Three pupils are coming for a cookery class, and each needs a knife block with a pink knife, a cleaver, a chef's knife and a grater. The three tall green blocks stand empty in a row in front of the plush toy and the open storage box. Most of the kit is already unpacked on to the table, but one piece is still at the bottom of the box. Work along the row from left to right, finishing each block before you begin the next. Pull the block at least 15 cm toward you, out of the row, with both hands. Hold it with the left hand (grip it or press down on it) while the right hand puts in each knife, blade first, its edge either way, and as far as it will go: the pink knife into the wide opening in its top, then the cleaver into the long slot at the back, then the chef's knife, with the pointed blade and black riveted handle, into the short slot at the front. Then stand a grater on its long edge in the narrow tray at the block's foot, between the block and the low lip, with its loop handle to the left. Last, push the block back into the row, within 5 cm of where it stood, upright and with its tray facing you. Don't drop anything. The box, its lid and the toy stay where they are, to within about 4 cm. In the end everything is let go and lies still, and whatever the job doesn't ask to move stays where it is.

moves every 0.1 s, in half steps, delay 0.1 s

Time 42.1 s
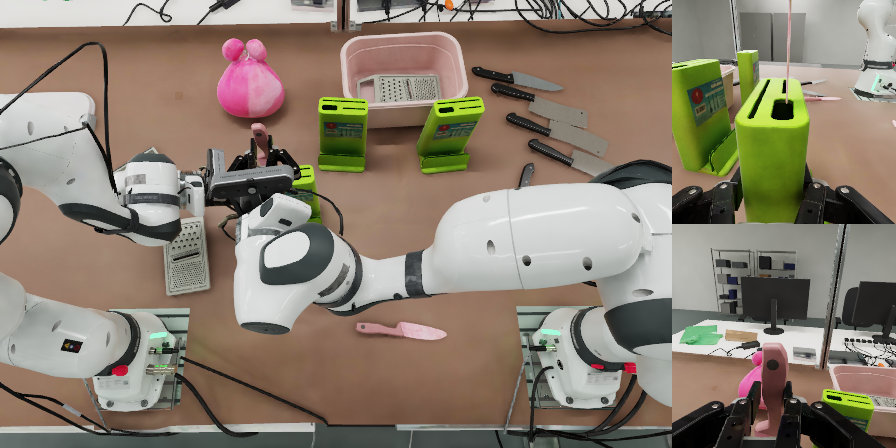C571 R464665345488525596599497513024e584607276 L464725346592535516517500401049e386594289

R486600504
R485598506
R489582507
R491570509
R491556509
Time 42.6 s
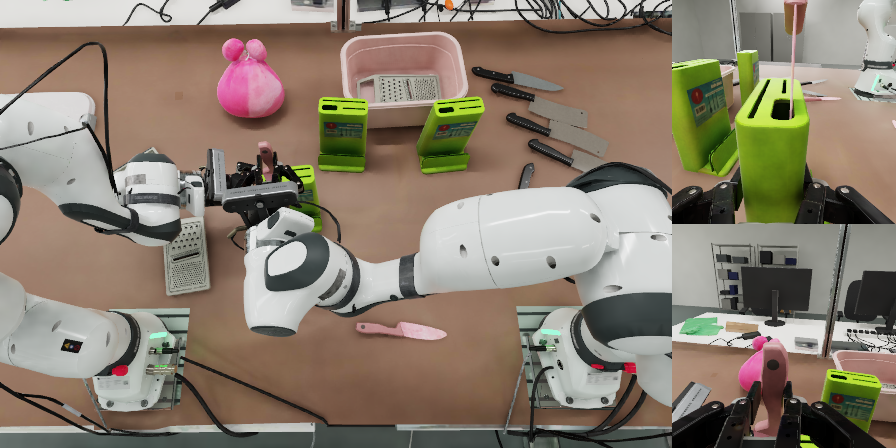C571 R464681345487527596599497514024e581611277 L465725346592535516517500401049e386594289

R491546507
R491540507
R491536505
R491528505
R491526505
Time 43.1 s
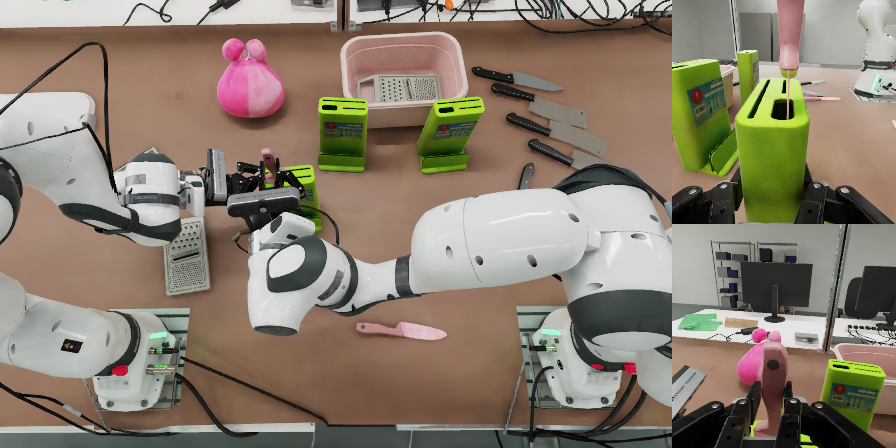C571 R464687345487527595599497514024e579614278 L465725346592535516517500401049e386594289

R490526503
R490526503
R490528503
R488522503
R488518503
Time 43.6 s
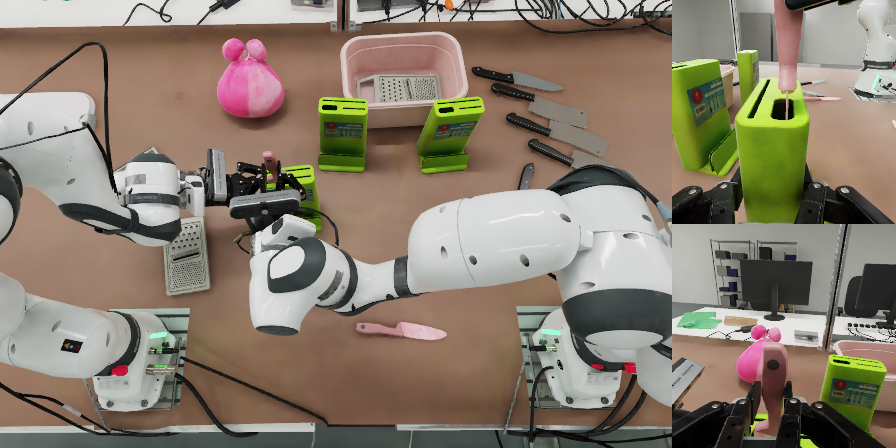C571 R464690345487527595599497514024e578615278 L465725346592535516517500401049e386594289

R488512503
R488510501
R488510501
R488510501
R490510501
R490510501
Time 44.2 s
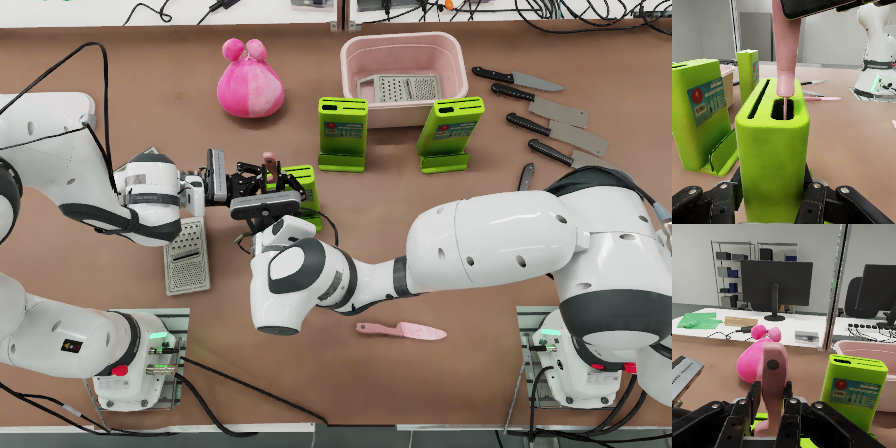C571 R464690346487526596599497514024e577615278 L464725346592535516517500401049e386594289

R490506501
R492500501
R496492500
R500490502
R502492500
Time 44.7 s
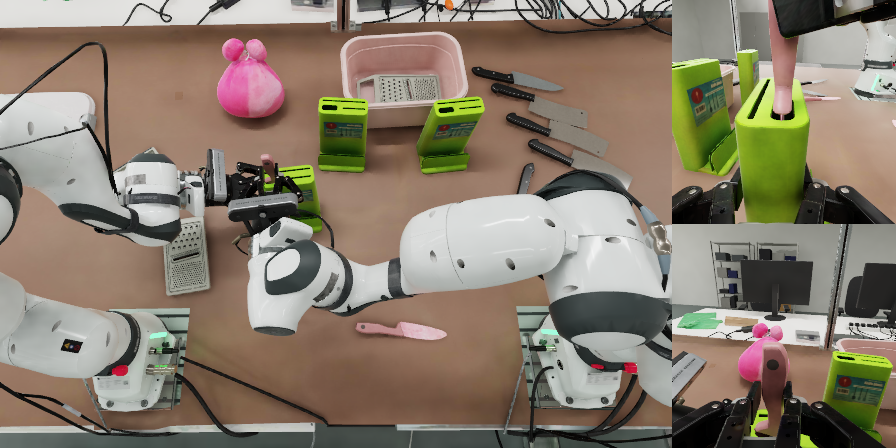C571 R462692346488526596599498513024e576617278 L464725346592535516517500401049e386594289

R504494500
R504496498
R504498498
R504498500
R504498500
R504498500
R504498500
R504498500
R504498500
R504498500
R504498500
R504498500
R504502498
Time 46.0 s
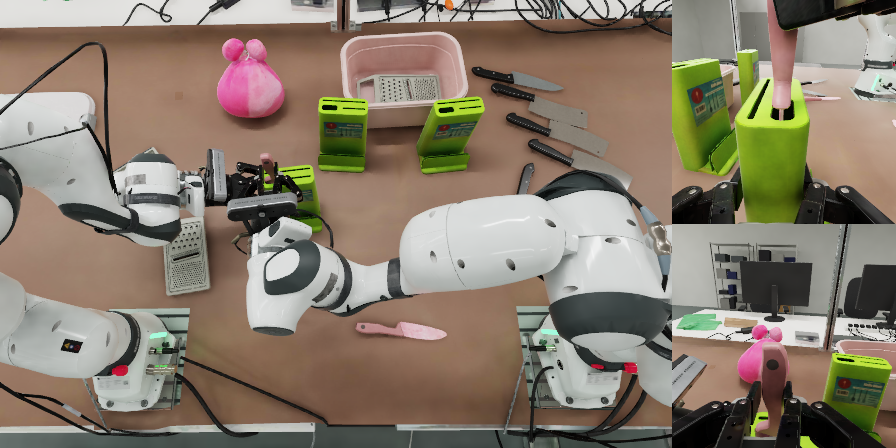C571 R462691346488526596599497513024e576617278 L464725346592535516517500401049e386594289

R502506498
R502514498
R502520498
R502522498
R500526498
R498528500
R496530500
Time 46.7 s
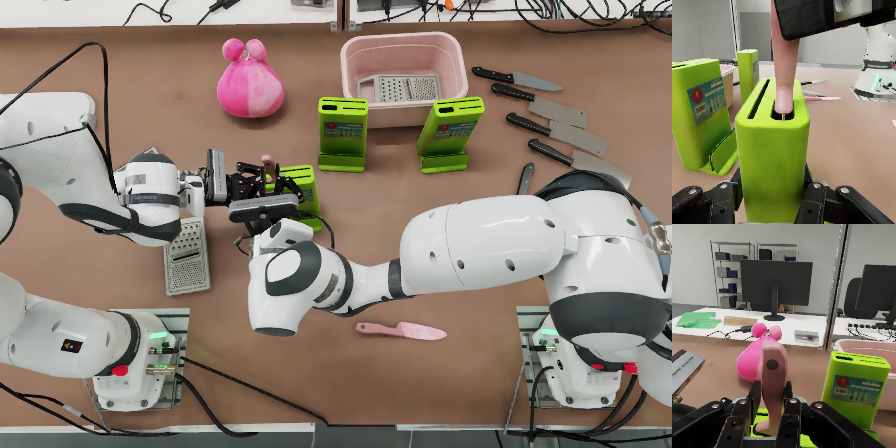C571 R463693345488526596599496514024e576617278 L464725346592535516517500401049e386594289

R496534500
R494538501
R494540501
R494542501
R494540501
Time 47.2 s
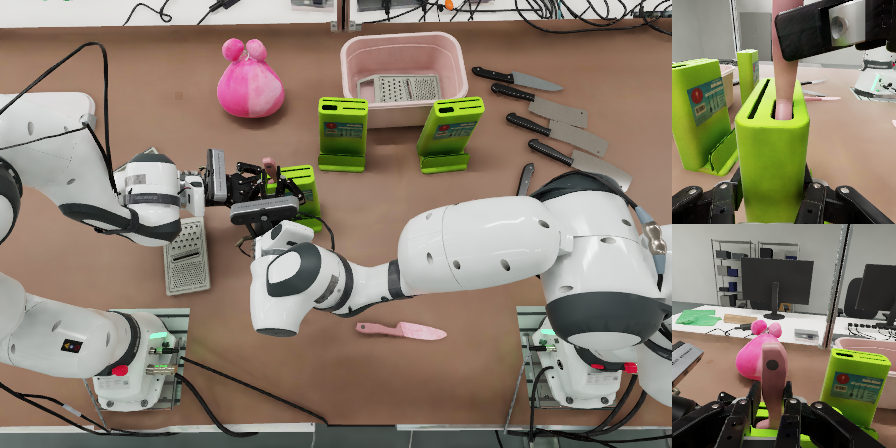C571 R463696345488526596599495514024e575618278 L464725346592535516517500401049e386594289

R494538501
R492536501501500506490
R492536501501500506490
R492536501501500506490
R490536501501500506490
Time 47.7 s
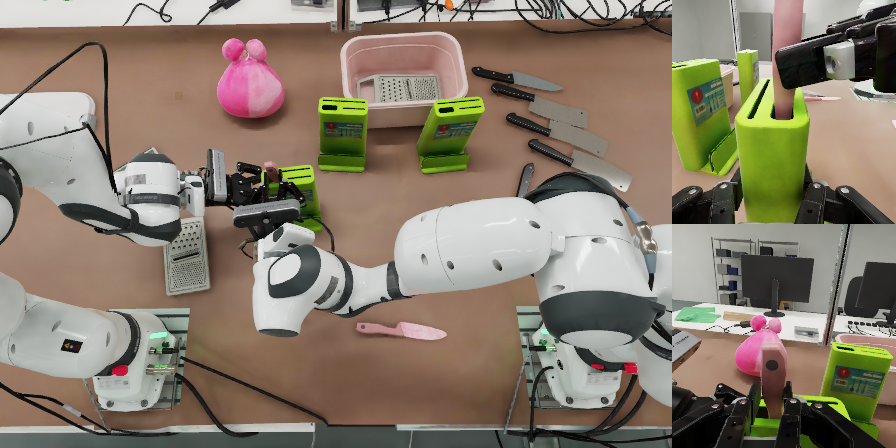C571 R463700345488526596599494514024e574620278 L464725346592535516517500401049e386594289

R490538501501500506490
R490540501501500506490
R490544501499500506490
R492550501499500506490
R492556501499502506490
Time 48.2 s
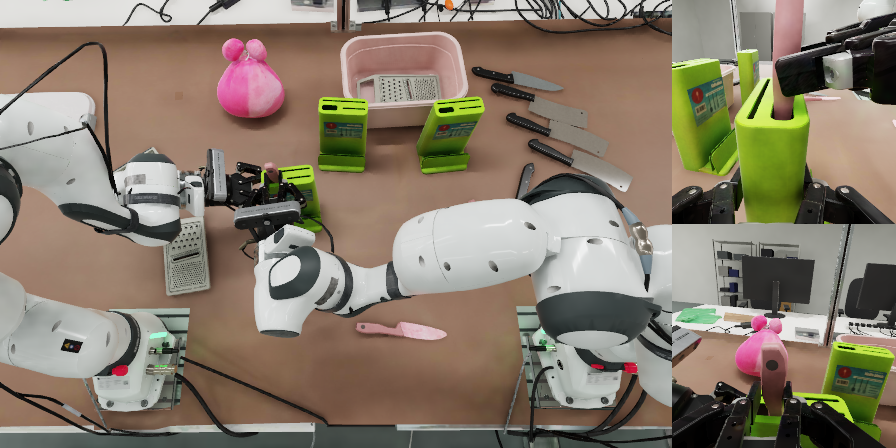C571 R463700346487525596599495514024e574620278 L464725346592535516517500401049e386594289

R492562501497502506490
R492566501497502504490
R500500500500500500490
hold
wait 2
R500500500500500500514
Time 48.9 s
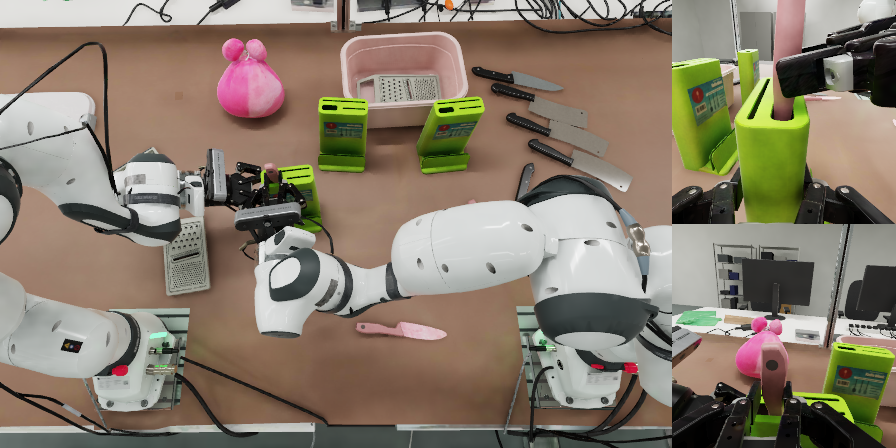C571 R463701345487524596599495514024e573621278 L464725346592535516517500401049e386594289

R500500500500500500511
R500500500500500500511
R500502500500500500505
hold
R500506498
